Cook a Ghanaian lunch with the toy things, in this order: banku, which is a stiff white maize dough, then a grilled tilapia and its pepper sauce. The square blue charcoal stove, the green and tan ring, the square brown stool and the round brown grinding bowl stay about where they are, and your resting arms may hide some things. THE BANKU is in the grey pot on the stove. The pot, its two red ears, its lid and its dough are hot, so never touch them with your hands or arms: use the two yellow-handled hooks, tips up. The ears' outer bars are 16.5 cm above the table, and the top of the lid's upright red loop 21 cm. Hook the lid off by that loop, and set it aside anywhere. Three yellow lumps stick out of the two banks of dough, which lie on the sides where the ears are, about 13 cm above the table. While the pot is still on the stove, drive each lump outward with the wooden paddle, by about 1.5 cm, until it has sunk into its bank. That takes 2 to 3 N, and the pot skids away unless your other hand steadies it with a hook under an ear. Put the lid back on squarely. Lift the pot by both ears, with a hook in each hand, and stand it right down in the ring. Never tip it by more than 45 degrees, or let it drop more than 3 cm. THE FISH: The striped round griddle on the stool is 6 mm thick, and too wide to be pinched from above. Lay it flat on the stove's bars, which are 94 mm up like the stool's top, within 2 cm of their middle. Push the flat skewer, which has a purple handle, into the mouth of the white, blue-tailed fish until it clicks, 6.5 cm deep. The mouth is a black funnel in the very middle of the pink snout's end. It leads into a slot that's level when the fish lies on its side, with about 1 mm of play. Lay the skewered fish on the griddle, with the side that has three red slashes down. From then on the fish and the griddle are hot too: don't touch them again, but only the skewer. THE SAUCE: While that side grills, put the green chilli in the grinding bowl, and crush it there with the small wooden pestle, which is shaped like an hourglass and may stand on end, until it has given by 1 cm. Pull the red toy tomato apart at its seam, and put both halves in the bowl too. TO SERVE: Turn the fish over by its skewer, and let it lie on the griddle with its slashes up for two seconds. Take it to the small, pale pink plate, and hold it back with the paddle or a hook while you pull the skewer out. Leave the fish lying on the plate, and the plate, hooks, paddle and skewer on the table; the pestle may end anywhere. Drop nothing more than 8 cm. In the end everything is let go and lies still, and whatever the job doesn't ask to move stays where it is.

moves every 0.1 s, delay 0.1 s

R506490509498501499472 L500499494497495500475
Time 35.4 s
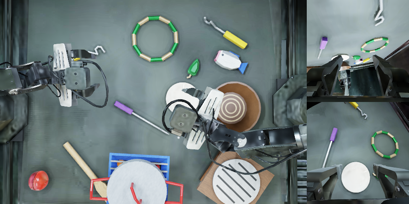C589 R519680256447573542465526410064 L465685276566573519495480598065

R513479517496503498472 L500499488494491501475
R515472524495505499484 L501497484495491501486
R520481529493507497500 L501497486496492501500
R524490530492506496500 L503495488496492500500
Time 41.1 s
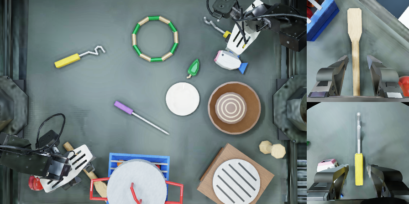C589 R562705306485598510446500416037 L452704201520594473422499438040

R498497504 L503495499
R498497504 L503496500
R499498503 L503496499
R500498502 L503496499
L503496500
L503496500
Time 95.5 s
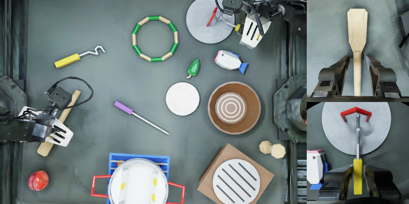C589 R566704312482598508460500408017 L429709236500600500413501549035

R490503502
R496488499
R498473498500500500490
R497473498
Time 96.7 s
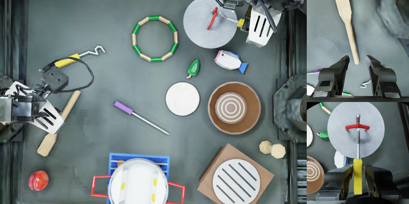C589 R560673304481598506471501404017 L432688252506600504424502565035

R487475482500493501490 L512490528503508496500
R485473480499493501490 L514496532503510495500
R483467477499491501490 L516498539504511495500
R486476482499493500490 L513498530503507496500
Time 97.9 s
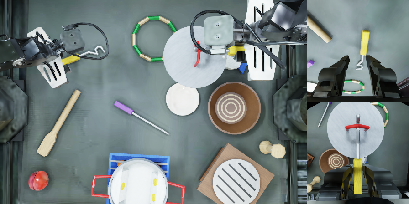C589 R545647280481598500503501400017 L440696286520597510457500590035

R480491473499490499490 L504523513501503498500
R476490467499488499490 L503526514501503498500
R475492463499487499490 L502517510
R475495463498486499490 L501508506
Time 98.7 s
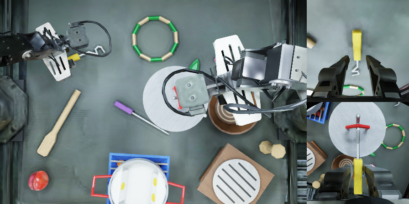C589 R533642261482598495529501404017 L441704289523597510462500593035

R475502462499486499490 L503497502
R481501469499489500490 L503498501
R481501470499489500490 L504497502
R479502468499487500490 L504497503
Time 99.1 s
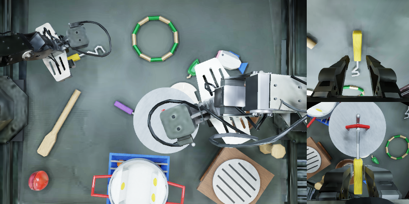C589 R526642251483598493541501409017 L441704289522597509462500592035

R476502461499485500490 L504498503
R482501469499488499490 L504497503
R482501469499488499490 L504497503
R479501466499487499490 L504497503
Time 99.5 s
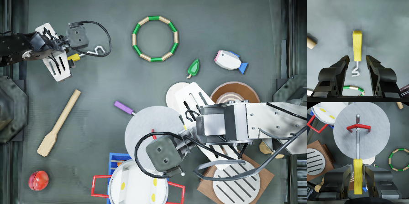C589 R520642241484598491553500415017 L441704289522597509462500592035

R477501461499485500490 L504497503
R484500469499489500490 L504497503
R483501468499489500490 L504497503
R481502466499487500490 L504497502
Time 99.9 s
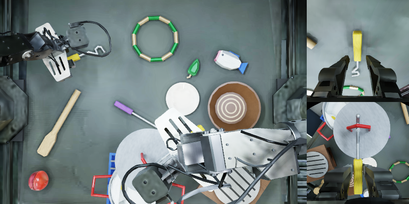C589 R513643230486598489564500423017 L441704289522597509462500592035

R478504460499485500490 L504497503
R485502469499489500490 L504497503
R490511475499491499490 L504497503
R491517480499493499490 L504497502
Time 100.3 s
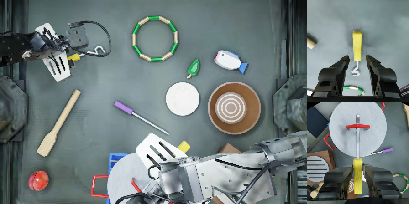C589 R508645221488598487574500432017 L441704289522597509462500592035

R491520482499493499490 L504497503
R493518481499494500490 L504497503
R496515484499495499490 L504498503
R500515488499496499490 L505497503
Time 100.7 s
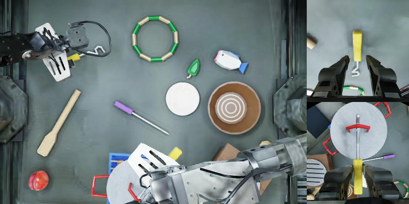C589 R505649217488598486577500436017 L441704289522597509462500592035

R501515492499497499490 L504497503
R502514493 L504497503
R503511494 L504497503
R503510494499498500490 L504498502
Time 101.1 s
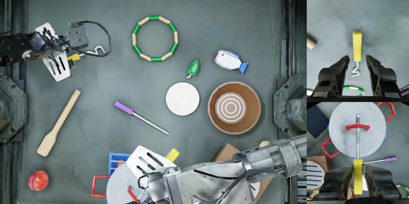C589 R504654216489598486578500437017 L441704289522597509462500592035

R504507495 L504497503
R503502495 L504497503
R504498494 L504497503
R503497496 L504497503
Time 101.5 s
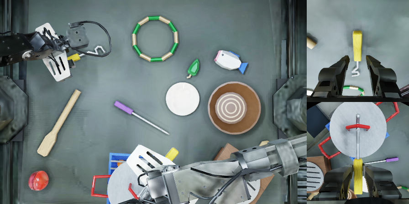C589 R504657216489598486578500437017 L441704289522597509462500592035

R502497496 L504497503
R501497497 L504497503
R502497496 L504497502
R502497496 L504497503
R502497495 L504497503
R502498496 L504498503
R502497496 L504497503
R502497496 L504498502
R502498495 L504497503
R502497495 L504497503
R502497496 L504497503
R502498497 L504497503
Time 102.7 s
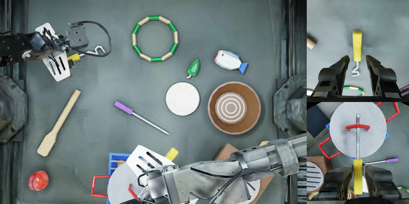C589 R504657216489598486578499438017 L441704289522597509462500592035

R502497498 L504497503
R502498498 L504497503
R502498498 L504498503
R501497498 L504498502
R501498498 L504497503
R502498499 L504498502
R501499499 L504497503
R502499498 L504497503
R501498499 L504498502
R501498499 L504497503
R501498498 L504497503
R502503496 L503504504
R502507494 L503510506
R502511494 L501515505
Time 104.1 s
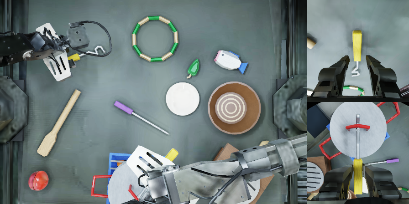C589 R504658215489598485579499438017 L442705290523597510462500593035

R502510496 L499516503
R502513497 L498511501
R502517498 L498505501
R502523498 L498502499
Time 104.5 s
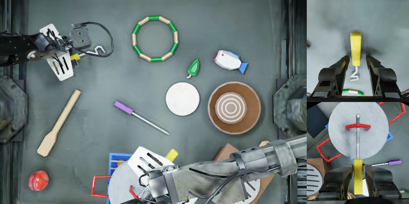C589 R504663214489598485579499438017 L442709290523597510462500592035

R502528497 L500501498500500500500
R502519498 L500501498500501500464
R502509498 L500500499500501499464
R502503498 L499501498499500500478
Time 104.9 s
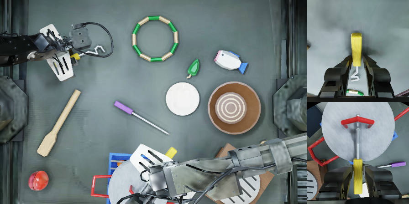C589 R504669214488598485578500438017 L442709290523597510462500593020

R502503498 L499501499499500500483
R502503498 L499501499500499500483
R502503498 L499501499500499500483
R510500511
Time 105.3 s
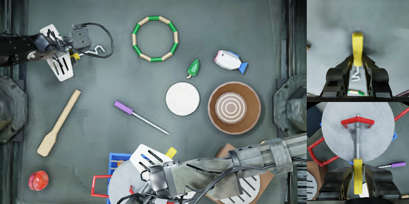C589 R504669214488598485578500438017 L442709290523597510462500593018

R518497523500501500490
R516497523
R520495524500505501490
R527495523500507500490
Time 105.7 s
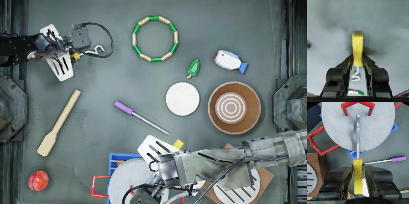C589 R509669220488598485578500437017 L442709290524597510462500593018

R529495522500508500490
R533498516500511499490
R538501511500514499490
R534503506500512499490
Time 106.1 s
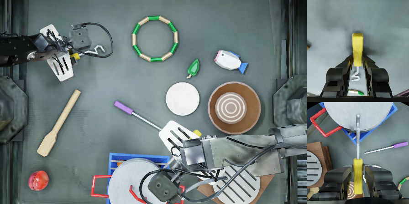C589 R522666227485598486570500428017 L442709290524597510462500593018

R532506499500512499490 L502485497499501499490
R533510494500514499490 L503470495498501498490
R534512490500514499490 L505460494498502497490
R535513488500514499490 L505463485495504497490
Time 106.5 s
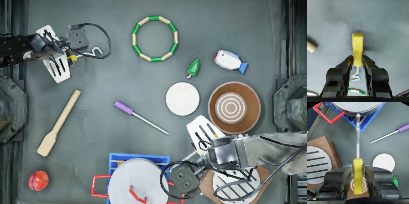C589 R532667227483598488558500418017 L441705288523597507462502593018

R536514487500515499490 L503469474491505498490
R532513488501514499490 L501476471491505499490
R528514485501513498490 L500480469490505499490
R525514482501512498490 L498484466488506499490
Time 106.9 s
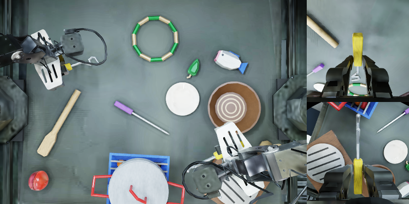C589 R545670222480598491539500408017 L439696277523597494467514593018

R524515480501513498490 L495487462487506499490
R517512486501508498490 L497490472491504499490
R514514482502509498490 L496490470490505500490
R513516475502512498490 L496489466488506500490
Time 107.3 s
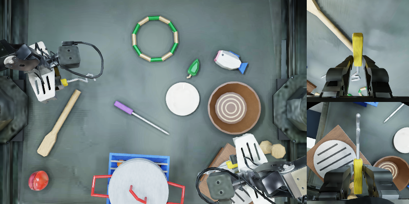C589 R551672217480598493528499404017 L438693267522596481471525593018

R516519468502513497490 L495487461487506500490
R513518465502513497490 L495486460486506500490
R509515464502513499490 L494486459486507500490
R506512463502512500490 L494486459486507500490
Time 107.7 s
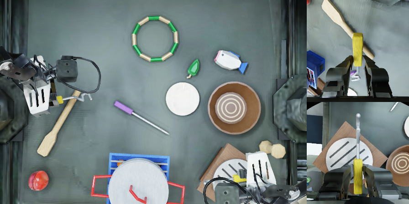C589 R557676206481598497510498400017 L436689254520592465476539589018

R497509468502510500490 L494486458486507499490
R490508475502509500490 L494485457485506499490
R485508481502509500490 L494486458485506500490
R478507489502507499490 L494486458485506500490
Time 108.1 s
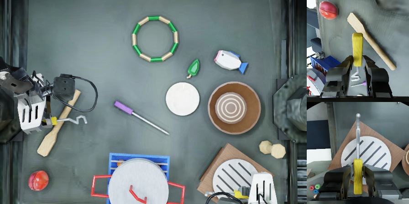C589 R557678196480598499496499400017 L433685239517585449482553583018

R472506494502505499490 L494485458485507500490
R468505499502505499490 L494485459486506500490
R467504503502504500490 L494486458485506501490
R468504505 L494486457485506501490
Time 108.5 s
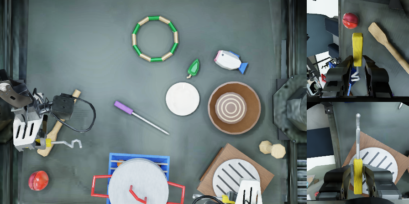C589 R548679193481598501489499401017 L431680223512574433488568573018

R470503505 L495487459485505501490
R479503504 L505487462486505500490
R489504502 L516485465488504499490
R495504500 L527489476492503498490
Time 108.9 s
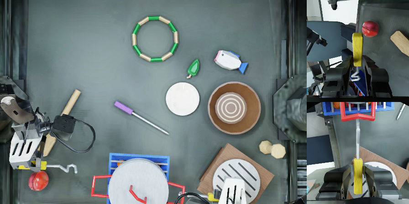C589 R541679194480598502489499401017 L430677212507564423491577563018

R497504499501499499490 L534491486496501497490
R498504499 L531494494498500498490
R497504500 L527494495498501498490
R497504501 L523494495498501498490
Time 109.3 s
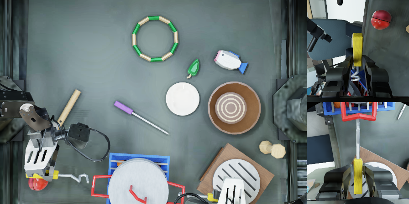C589 R541679194481598501489499401017 L439677207506560421491580560018

R497504501 L521494496499501497490
R497504501 L519494496499501497490
R497504501 L517495497499501497490
R497504501 L515495497
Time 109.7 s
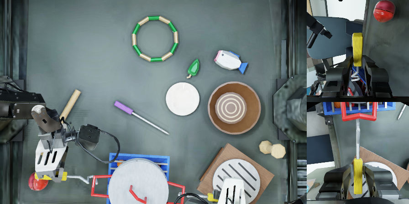C589 R541679194481598501490499401017 L444677206506560421491580560018

R497504501 L513494497499501497490
R497504501 L510494497
R497504501 L507494498
R497504501 L503495498498501499490
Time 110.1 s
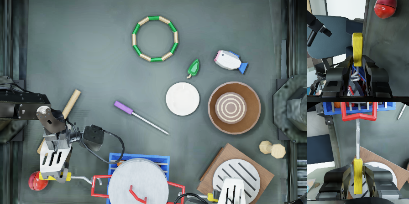C589 R541679194481598501490499401017 L446677206506561421492580560018

R497502501 L500497498
R497503501 L500497498
R497502501 L500497498
R497502501 L501496498
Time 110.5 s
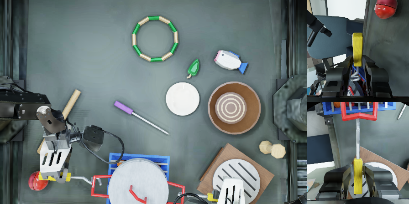C589 R541679194481598502490500401017 L445677206506560420491580560018

R497502501 L502496498
R497502501 L502496499
R497502501 L502496498
R497502501 L502496499
R497502501 L502496499
R498501501 L502496499
R498500501 L502497498
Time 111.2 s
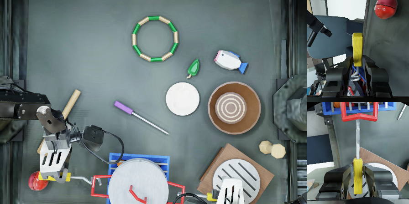C589 R541680194481598502490500401017 L445677206506560420491580560018

L502496498
L502497499
L502497499
L502497499
R498489501 L502485496499501498490
R497478501500500501490 L503473492499502497490
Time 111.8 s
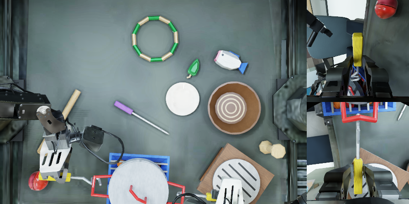C589 R540679194481598502490501401017 L445676206506560420491580559018

R498471502 L504464493499502496490
R499466500 L504461496499502496490
R501466504 L504463503499500497490
R502466507 L506464508
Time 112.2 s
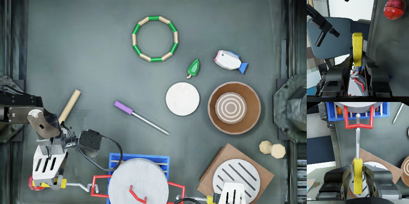C589 R539670195481598503490502401017 L445666204505559420493580559018

R504476520 L508473520500498497490
R507485532499499501490 L510482530500498497490
R507494530 L509488527
R508499534500499500490 L508491529499498498490
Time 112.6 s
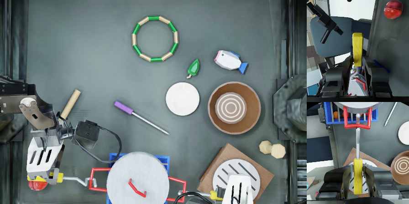C589 R540664201480598503491501400017 L446660211506560420492580559018

R508501536 L509493532
R509501538499499500490 L509496535500498499490
R509501540499499499490 L509495536
R509502541 L509495537500498498490
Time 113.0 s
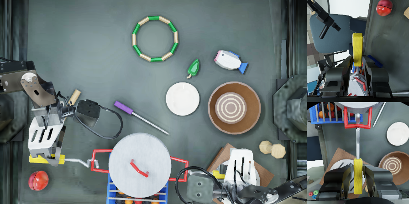C589 R541663214480598502493501400017 L447660221507560420490580559018

R509502539500499500490 L509495536499498498490
R509502538 L509496537499498498490
R509502539499498500490 L509496538500498498490
R508503538 L508495536500498498490
